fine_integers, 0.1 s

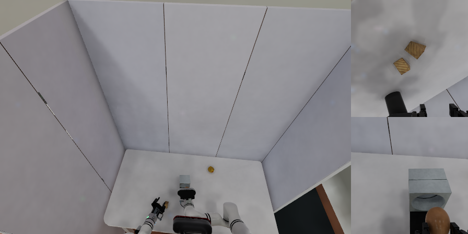R 343 -13 150, 67 -1 -74, 1 -100 2, 37. L 290 157 130, 78 -25 -57, 52 77 37, 41. Camera -70 64 1353, 67 0 -74, 1 -100 1
34275,-1319,14965,29187,234,11242,3697,28972,15680,12979,8371,20144,889,4115

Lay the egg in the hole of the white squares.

34540,-623,14879,29165,189,11513,0,28978,15679,12995,8370,20125,894,4206
